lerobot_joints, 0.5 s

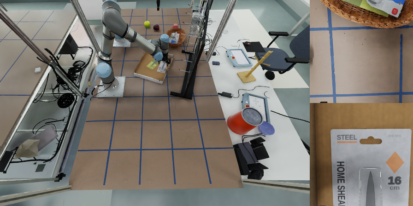R joints 104 -65 109 -135 -91 123, 518 -110 32, -2 0 -100, -94 33 2, 88. L joints -74 -84 -94 -92 90 16, 469 371 354, 0 0 -100, 0 -100 0, 87. Camera 433 -1113 997, -1 48 -87, 100 -1 -1
{"right_j1.pos": 103.6, "right_j2.pos": -64.8, "right_j3.pos": 108.9, "right_j4.pos": -134.8, "right_j5.pos": -90.5, "right_j6.pos": 123.2, "right_grip.pos": 100, "left_j1.pos": -73.7, "left_j2.pos": -83.9, "left_j3.pos": -94.4, "left_j4.pos": -91.7, "left_j5.pos": 90.0, "left_j6.pos": 15.9, "left_grip.pos": 100}

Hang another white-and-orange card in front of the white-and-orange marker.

{"right_j1.pos": 103.3, "right_j2.pos": -64.1, "right_j3.pos": 109.0, "right_j4.pos": -135.3, "right_j5.pos": -90.0, "right_j6.pos": 122.9, "right_grip.pos": 34, "left_j1.pos": -73.7, "left_j2.pos": -83.9, "left_j3.pos": -94.4, "left_j4.pos": -91.7, "left_j5.pos": 90.0, "left_j6.pos": 15.9, "left_grip.pos": 100}
